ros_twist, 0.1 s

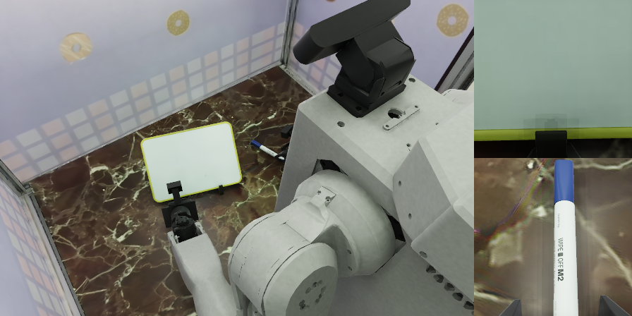R 414 -222 40, 71 23 -66, 30 -95 -1, 41. L 466 172 14, 75 -27 -61, -33 -94 0, 13. Camera -86 367 1030, 47 -37 -80, -59 -81 2

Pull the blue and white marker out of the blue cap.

right_twist: {linear: {x: 0.014, y: 0.001, z: -0.023}, angular: {x: 0.00, y: 0.00, z: 0.00}}
right_gripper: {position: 0.042}
left_twist: {linear: {x: 0.000, y: 0.000, z: 0.000}, angular: {x: 0.00, y: 0.00, z: 0.00}}
left_gripper: {position: 0.000}
